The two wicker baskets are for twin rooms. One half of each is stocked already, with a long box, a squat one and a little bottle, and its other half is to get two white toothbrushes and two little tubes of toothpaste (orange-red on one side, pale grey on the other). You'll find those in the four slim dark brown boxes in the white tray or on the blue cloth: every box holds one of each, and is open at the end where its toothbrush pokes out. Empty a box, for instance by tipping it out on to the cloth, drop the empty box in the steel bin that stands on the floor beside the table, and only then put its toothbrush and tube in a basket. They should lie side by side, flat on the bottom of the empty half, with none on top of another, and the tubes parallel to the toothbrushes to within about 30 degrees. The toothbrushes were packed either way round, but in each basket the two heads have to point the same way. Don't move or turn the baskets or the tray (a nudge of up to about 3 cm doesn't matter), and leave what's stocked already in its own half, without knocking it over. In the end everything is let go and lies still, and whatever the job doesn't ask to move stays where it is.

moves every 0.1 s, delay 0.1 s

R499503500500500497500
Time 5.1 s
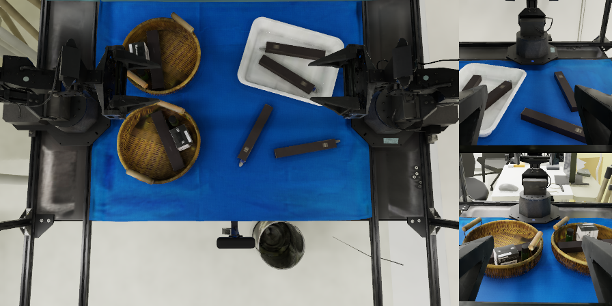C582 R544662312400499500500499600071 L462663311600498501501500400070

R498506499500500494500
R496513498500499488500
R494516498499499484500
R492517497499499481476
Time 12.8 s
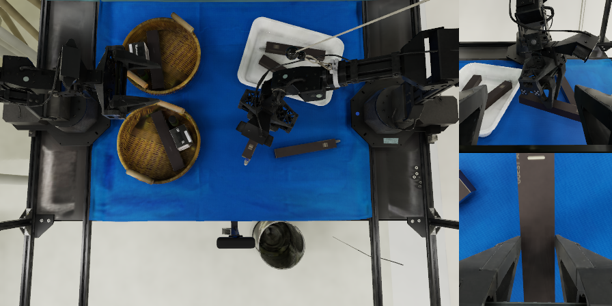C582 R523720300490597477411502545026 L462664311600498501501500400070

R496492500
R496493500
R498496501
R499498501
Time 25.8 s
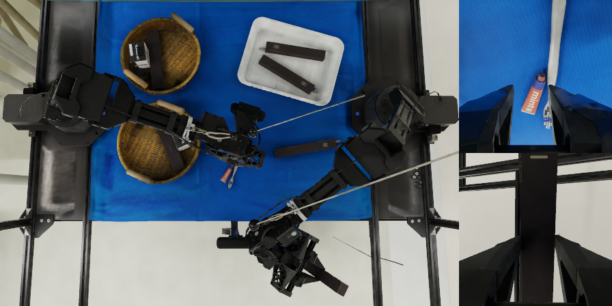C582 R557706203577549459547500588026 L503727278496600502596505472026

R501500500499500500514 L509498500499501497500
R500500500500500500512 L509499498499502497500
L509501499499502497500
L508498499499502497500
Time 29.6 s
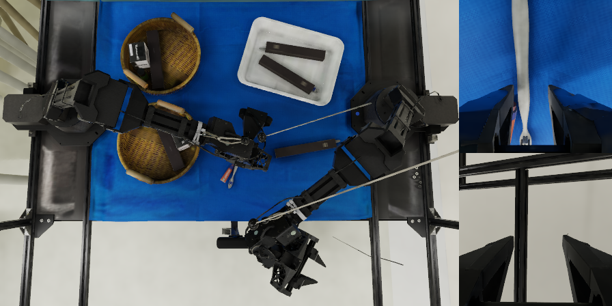C582 R557706203577549459547500588038 L510736277501600500595499469026

L495514501501500503500
L495514501501500503500
L495515502501500503500
L496511501
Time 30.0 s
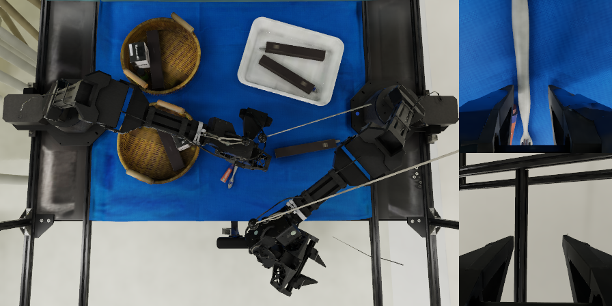C582 R557706203577549459547500588038 L509738278500600501595500469026

L497507501
L497506501
L497507500
L497507501
L497506500
L497506500
L497507501
L497506501
L497506501
L497506500
L497507500
L497506501
L497505501
L497505501
L497505500501500502474
L497504500501500502474
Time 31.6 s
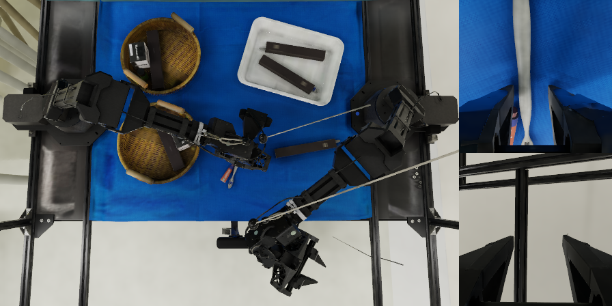C582 R557706203577549459547500588038 L509738278500600501595500469020

L498504500500500501487
L499505500500500501492
L499502500500500501492
L499500500500500501492
L499485500
L499469500
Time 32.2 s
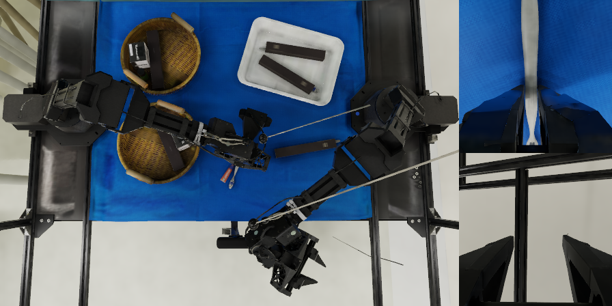C582 R557706203577549459547500588038 L508738278498600501595503469009

L501457499
L505447497499500497492
L506456498499500496492
L506468498499500496492
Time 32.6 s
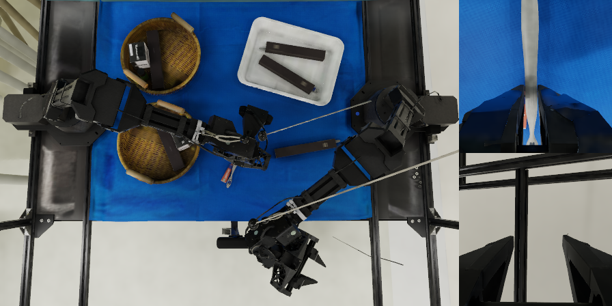C582 R557706203577549459547500588038 L507730278495600502595506469009

L505480498499500496492
L505482498499500496492
L505483497499500496492
L505483498499500496492
L505484498499499496492
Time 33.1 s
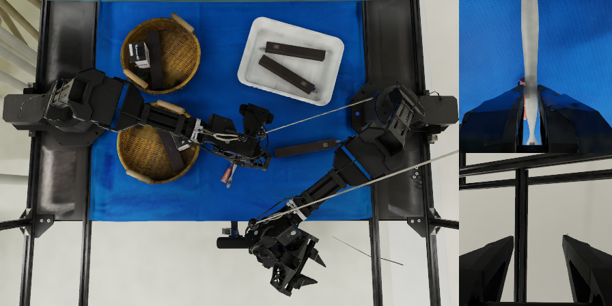C582 R557706203577549459547500588038 L507727278495600502595505469009

L504487499499500497492
L503492499
L501496499
hold
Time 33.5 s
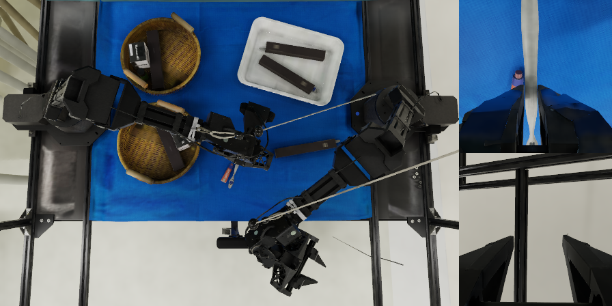C582 R557706203577549459547500588038 L508724278499600501595502469009

hold
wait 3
L495494500500497500492
L490488502500495500492
L480479503500491501492
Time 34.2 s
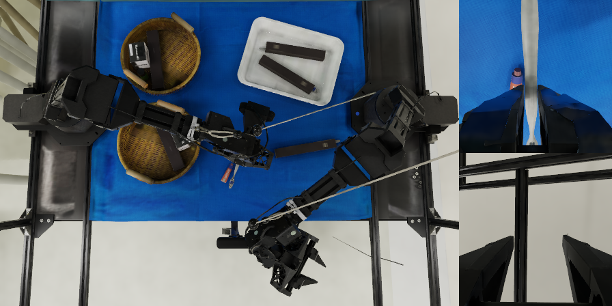C582 R557706203577549459547500588038 L508722278500600501595501470009

L472476505500489502492
L471476505500489502492
L465484505500488502492
L460491506500487502492
